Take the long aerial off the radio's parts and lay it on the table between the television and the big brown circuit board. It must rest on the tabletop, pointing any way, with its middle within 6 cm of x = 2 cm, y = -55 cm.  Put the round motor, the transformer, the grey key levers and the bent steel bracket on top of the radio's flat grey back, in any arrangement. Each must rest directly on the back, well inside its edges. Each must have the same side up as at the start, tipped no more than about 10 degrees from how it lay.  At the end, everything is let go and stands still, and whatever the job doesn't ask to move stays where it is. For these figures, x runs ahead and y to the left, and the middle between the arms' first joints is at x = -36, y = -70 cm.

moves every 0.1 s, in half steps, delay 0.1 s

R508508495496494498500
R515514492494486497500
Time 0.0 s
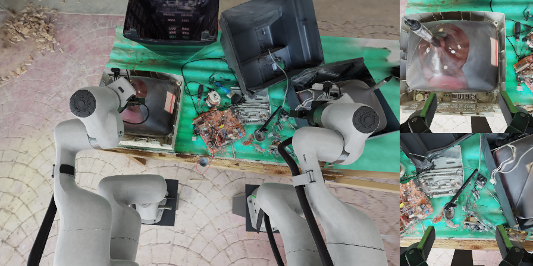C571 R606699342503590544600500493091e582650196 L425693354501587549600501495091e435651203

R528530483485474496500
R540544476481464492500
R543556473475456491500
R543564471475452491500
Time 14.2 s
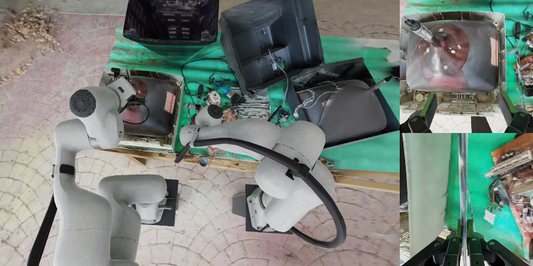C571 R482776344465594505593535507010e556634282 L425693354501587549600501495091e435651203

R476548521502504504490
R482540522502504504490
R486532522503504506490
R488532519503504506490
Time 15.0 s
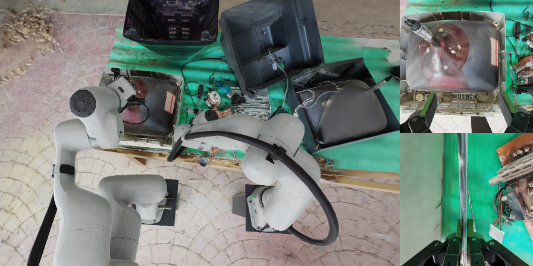C571 R479786345463593505593537504010e550640290 L425693354501587549600501495091e435651203

R494522515
R496520515
R496518515
R496514515
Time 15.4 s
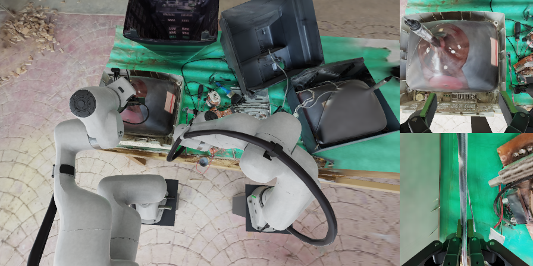C571 R479788345463593505593537504010e549642292 L425693354501587549600501495091e435651203

R496510515
R498508514
R497506512
R497506512502502500520
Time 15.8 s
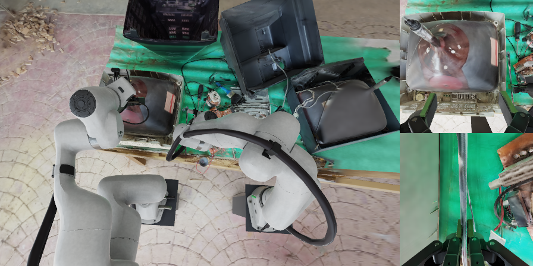C571 R478789346463593506593537504010e548643293 L425693354501587549600501495091e435651203

R499506508502502500520
R498504504500500500520e505504512
R500502502500500500511e505502510
hold
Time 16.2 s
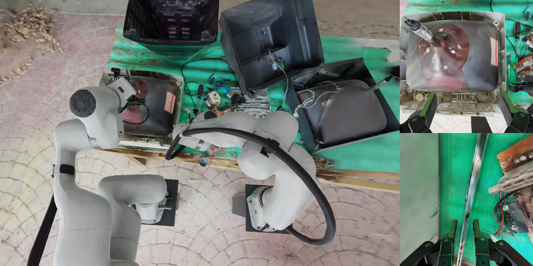C571 R478789347462592507593537503030e548643294 L425693354501587549600501495091e435651203

hold
hold
hold
R500500496
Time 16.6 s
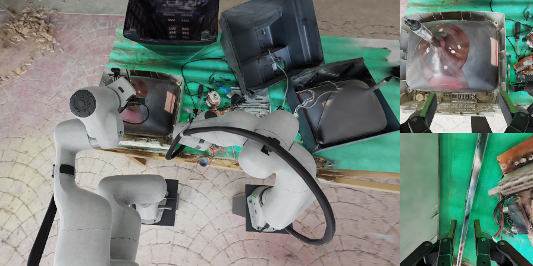C571 R478789347462592507593537505030e549644294 L425693354501587549600501495091e435651203

R502500496
R502500496
R504500498
R504500498
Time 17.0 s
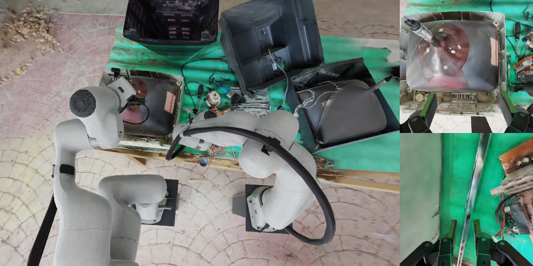C571 R478789347462592507593537505030e549644295 L425693354501587549600501495091e435651203

R504500498
R504500498
R504500498
R506478497
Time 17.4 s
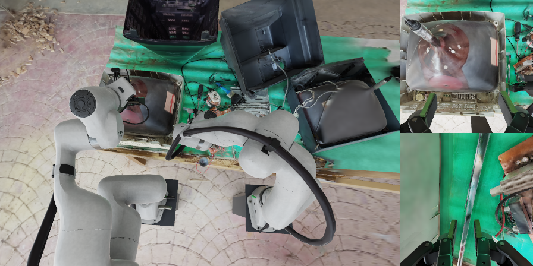C571 R478789347463592507593537504030e549643294 L425693354501587549600501495091e435651203

R508456495498502498500
R527416489491504493500
R546382475483506490500
R566356461476508486500
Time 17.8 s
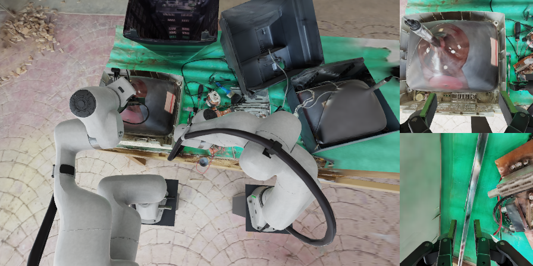C571 R480784349466594505594534502030e552640290 L425693354501587549600501495091e435651203

R585344447474510487500
R571380450479508492500
R579392447479506492500
R585400445479506490500
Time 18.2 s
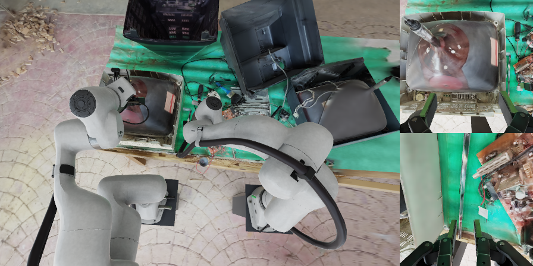C571 R489766346471596498596528495030e563630278 L425693354501587549600501495091e435651203

R593404446479506488500
R595402450479506490500
R595410452481506492505
R594420456483506494505
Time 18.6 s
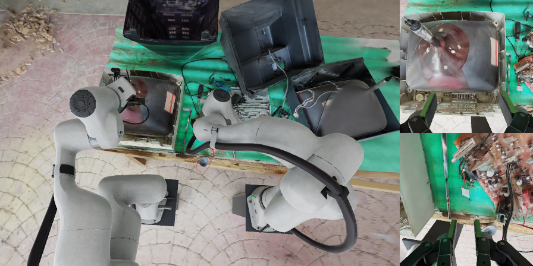C571 R502754341478597490597521490030e575625270 L425693354501587549600501495091e435651203

R592432458483504494508
R590440458485504496500
R592448460485504496507
R594454462485504496500
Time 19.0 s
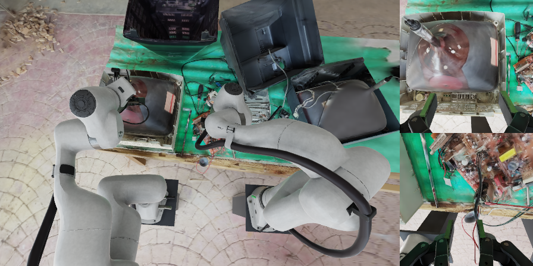C571 R515747338482597485598516486039e585624262 L425693354501587549600501495091e435651203

R597462464485504496507
R595468466488504497500
R595476468488502497506
R595482468488502497500
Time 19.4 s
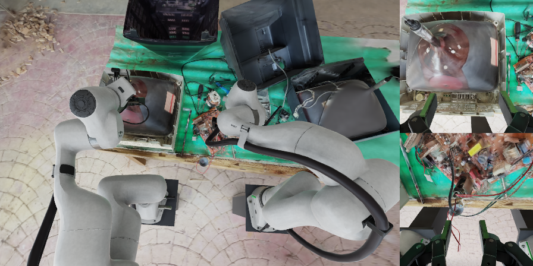C571 R529744335485597481598512482047e591623257 L425693354501587549600501495091e435651203

R595488470488500499506
R594492472488500499500
R592498476488498501507
R590504478488496501500
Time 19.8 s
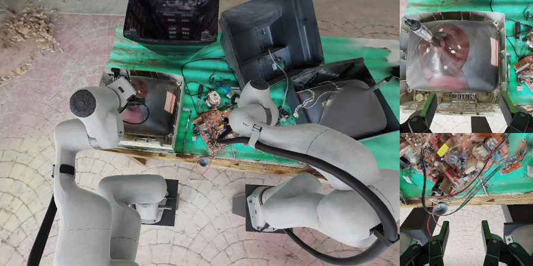C571 R544745334488597477597507478054e594624253 L425693354501587549600501495091e435651203

R590508480490496501506
R588512481490496503500
R587514483490496503507
R585516485490496503500
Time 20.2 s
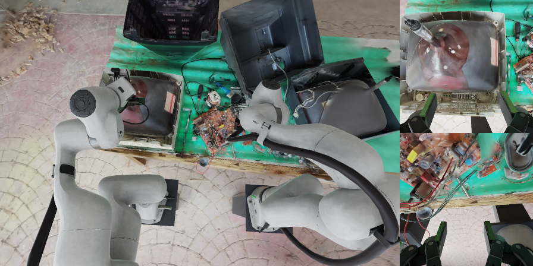C571 R558749333490596474597504477060e596624252 L425693354501587549600501495091e435651203

R583520487490496503506
R583524489490496503500
R582530493490496503506
R582532497490496503500
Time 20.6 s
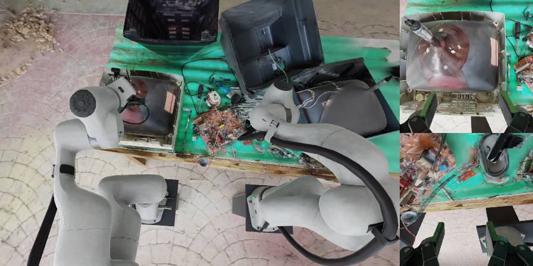C571 R571753332491595471597502476067e596624253 L425693354501587549600501495091e435651203

R583536501492496503507
R581540505492496503500
R581542509494498503506
R582544513494496503500
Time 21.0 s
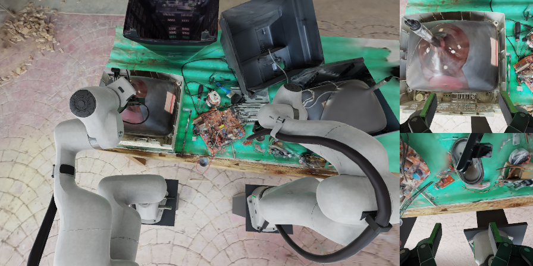C571 R583759331491594468597501475074e595624257 L425693354501587549600501495091e435651203

R582544515
R583542519496496500500
R585542523
R583540523
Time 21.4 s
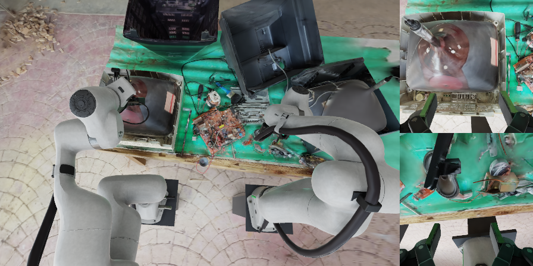C571 R595766332492594467597500475077e594624264 L425693354501587549600501495091e435651203

R563530522
R554526520
R547524521
R543522522
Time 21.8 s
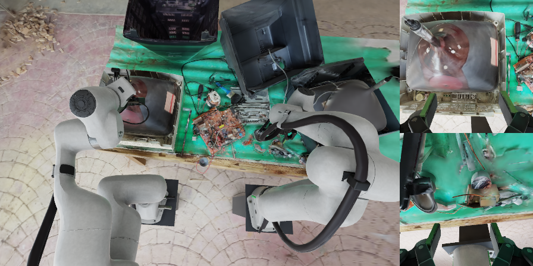C571 R604771333493594466597498475077e592625272 L425693354501587549600501495091e435651203

R538520520
R528512517499498506500
R520510518499498506500
R516508518499500506500
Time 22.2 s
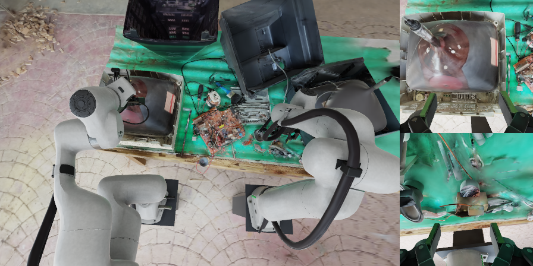C571 R609774334494593465597497476077e591626276 L425693354501587549600501495091e435651203

R514510519501500506500
R516510516501500506500
R516510516501498508500
R516510516501498508500
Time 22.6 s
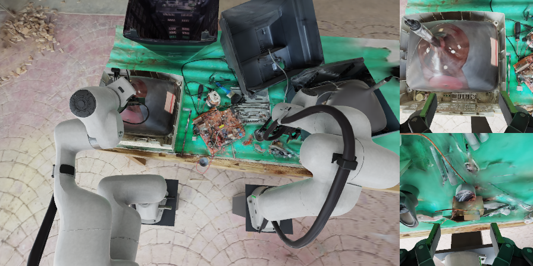C571 R611776334494593465597497476077e591627279 L425693354501587549600501495091e435651203

R512506517501500508500
R508502515501500506500
R504498516503500506500
R501496514503500506500
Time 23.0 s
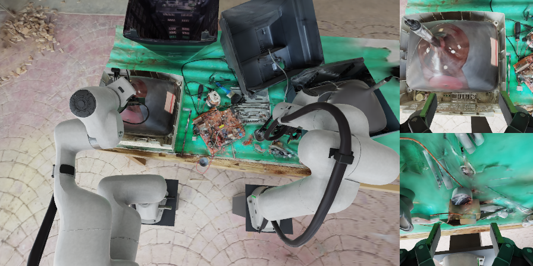C571 R612777335494593464597497476077e590627281 L425693354501587549600501495091e435651203

R499496514503500506500
R499496514503500506500
R499496512501498506500
R501498508
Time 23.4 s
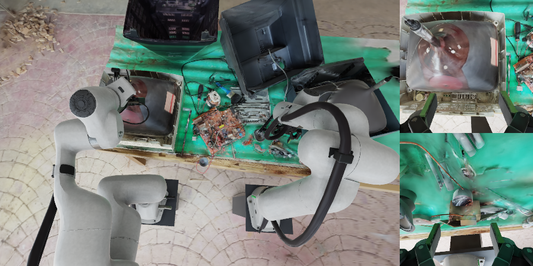C571 R612776336492594466597499476077e590628282 L425693354501587549600501495091e435651203

hold
hold
R496498496
R496496496
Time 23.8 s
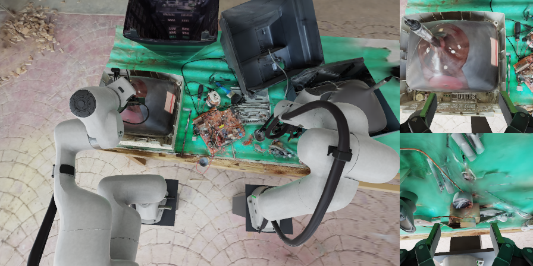C571 R613777337492594466597500477077e590628283 L425693354501587549600501495091e435651203

R496496496
R496498498
hold
hold
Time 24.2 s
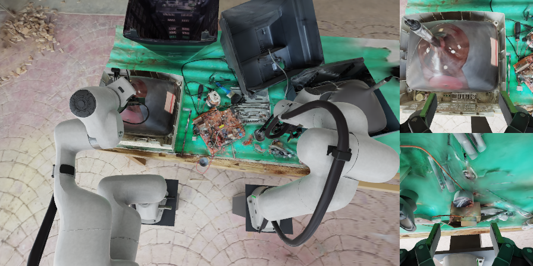C571 R612776337492593465597500477077e590628283 L425693354501587549600501495091e435651203

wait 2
R501508510502502500494
R500516522504502502494
R501530528508502503476
R501542532513502505480
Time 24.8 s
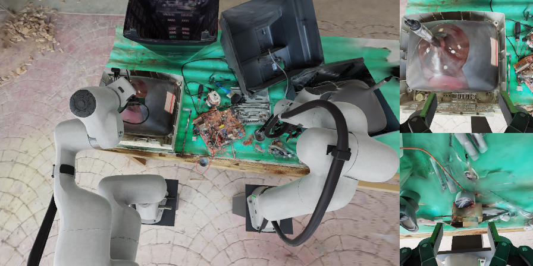C571 R611777338489593466597502475068e590628284 L425693354501587549600501495091e435651203

R502552522515500504482
R503556512512500503492
R504552502510500501500
R506542495508500499500
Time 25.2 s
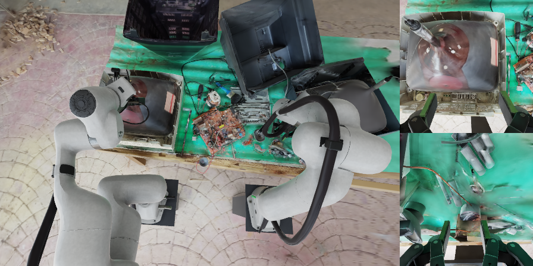C571 R611783341486595471596506474050e588630289 L425693354501587549600501495091e435651203

R505536493506498499500
R505532491
R505530491
R505530491
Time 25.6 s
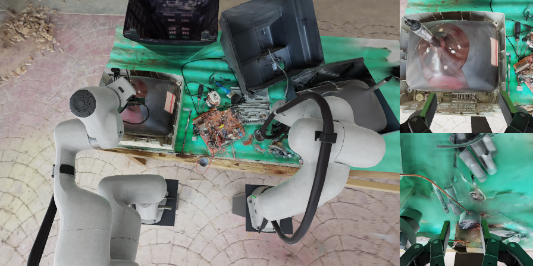C571 R611787340486595471596507475050e587632293 L425693354501587549600501495091e435651203

R505530489
R505528489
R505522491
R505516493
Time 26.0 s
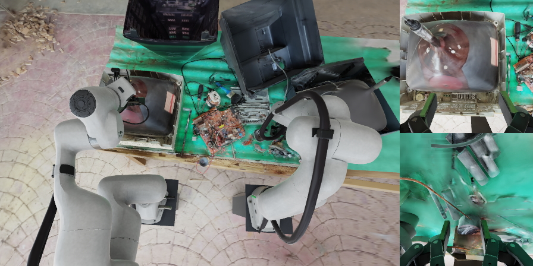C571 R611789339486595471597507475050e587633295 L425693354501587549600501495091e435651203

R506512495
R504508496
R504506496
R502504496
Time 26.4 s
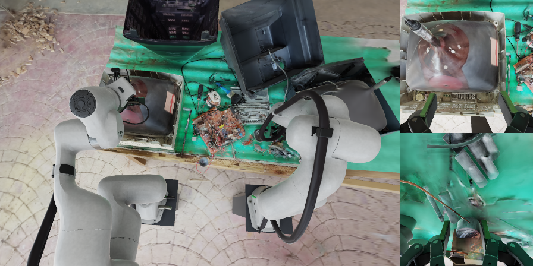C571 R611791339487595472597506475050e587633295 L425693354501587549600501495091e435651203

hold
hold
hold
R498496502
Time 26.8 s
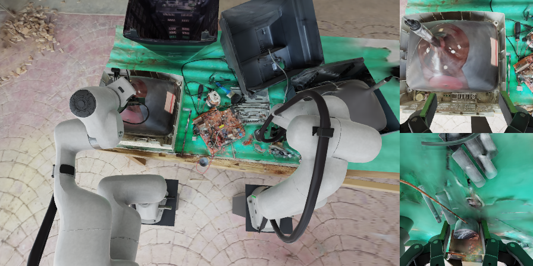C571 R611791339487595473597506475050e587633295 L425693354501587549600501495091e435651203

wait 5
R498498500500500500460
R498498498500500500460
R498500498500500500460
R498500498500500500462
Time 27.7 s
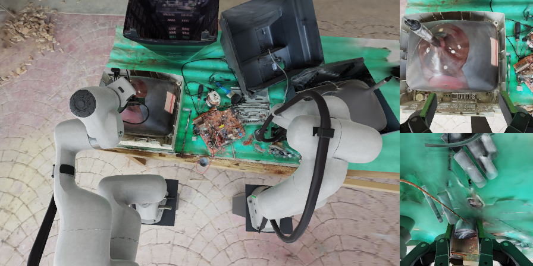C571 R611791339487595473597507475028e587633295 L425693354501587549600501495091e435651203

R500500498500500500472
R500500496500500500474
R503486506500500500474
R505472513500500500474
R510454523
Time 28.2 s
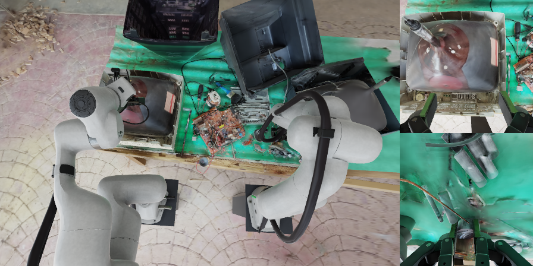C571 R611790340487596474597507475027e588632294 L425693354501587549600501495091e435651203

R515438531
R520424534
R524416538
R521424532494502499490
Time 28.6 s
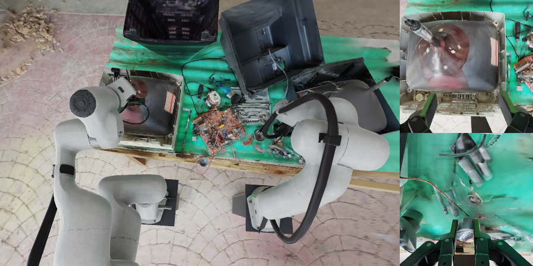C571 R613782344486596475597509476027e589630289 L425693354501587549600501495091e435651203

R521436524494502497490
R516458514494502497490
R513476507493502495490
R510488501493502495490
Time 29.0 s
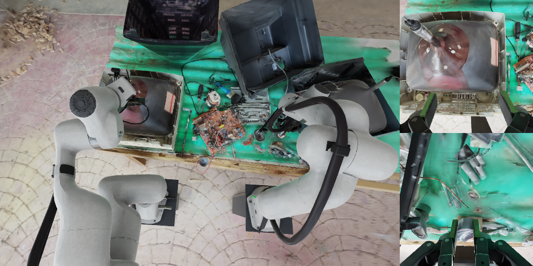C571 R614775347484596476597510476027e591629285 L425693354501587549600501495091e435651203

R510492499493502495490
R510494499493500495490
R508494499493500495490
R506494501493500495490
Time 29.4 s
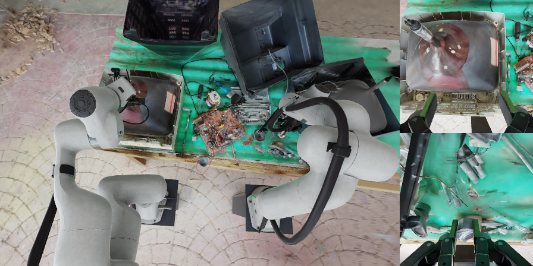C571 R615774347485596475597508475027e591628284 L425693354501587549600501495091e435651203

R504496504
R504498504
R504502504
R504504502
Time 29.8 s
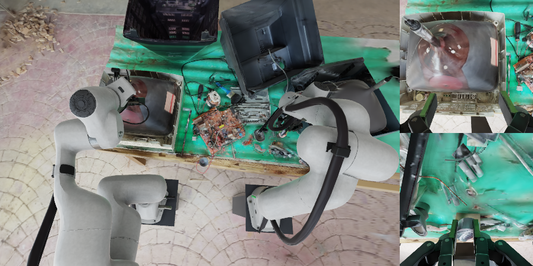C571 R615773347487595473597507475027e591628284 L425693354501587549600501495091e435651203

R502506500
R502506500
R502504500
hold
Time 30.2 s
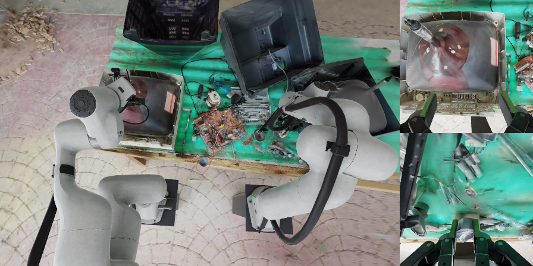C571 R616774347487595473597506475027e590629285 L425693354501587549600501495091e435651203

hold
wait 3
R491496509500506502490
R484490518500514500490
R470482535500526500490
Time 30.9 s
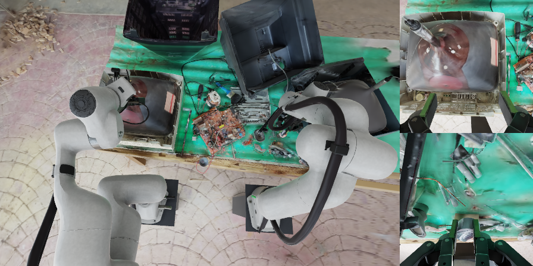C571 R616773348487595473596506474027e590629285 L425693354501587549600501495091e435651203

R455476551500536502490
R446472562500544502490
R443470568500548502490
R445474572500550502490
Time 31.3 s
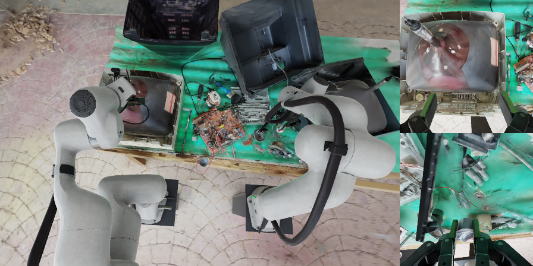C571 R610769355483596476590505456027e589629286 L425693354501587549600501495091e435651203

R446478574498552502490
R446488574498552502490
R446498574498552500490
R441514569498552500490
